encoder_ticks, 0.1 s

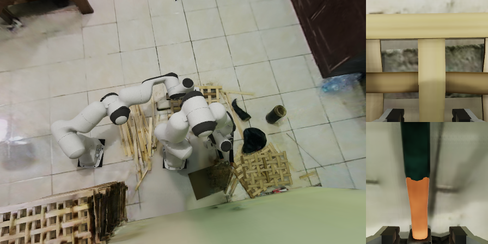R joints -41 13 -32 -161 78 153 60, 69 -597 43, 32 8 -94, -28 96 -2, 46. L joints -51 71 -21 -51 25 118 -28, 382 -384 57, 4 1 -100, 4 -100 -1, 45. Camera -204 -366 1538, 26 0 -97, 2 -100 0
1583,2198,1682,212,2938,3790,2726,46,1471,2851,1810,1471,2333,3396,1732,45

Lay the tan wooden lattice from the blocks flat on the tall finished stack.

1578,2268,1706,249,2990,3782,2687,47,1462,2881,1815,1511,2335,3395,1736,45
